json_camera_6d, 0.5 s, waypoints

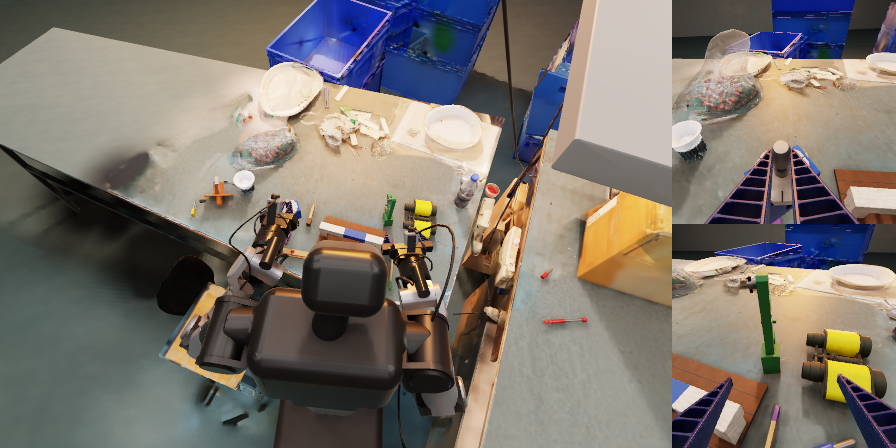R 230 30 1259, -7 -69 72, 100 -7 3, 103. L -163 -70 1214, 19 -70 69, 98 18 -9, 18. Camera 1221, 1 -49 -87
{"right": {"position": [0.230, 0.030, 1.259], "rotation": [-0.027, -0.723, -0.690, 0.997, -0.069, 0.033], "gripper": 0.103}, "left": {"position": [-0.163, -0.070, 1.214], "rotation": [0.060, -0.692, -0.720, 0.980, 0.177, -0.088], "gripper": 0.018}}

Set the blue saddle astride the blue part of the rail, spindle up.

{"right": {"position": [0.230, 0.030, 1.259], "rotation": [-0.027, -0.723, -0.690, 0.997, -0.069, 0.033], "gripper": 0.103}, "left": {"position": [0.033, -0.027, 1.199], "rotation": [0.177, -0.637, -0.750, 0.752, 0.579, -0.314], "gripper": 0.000}}
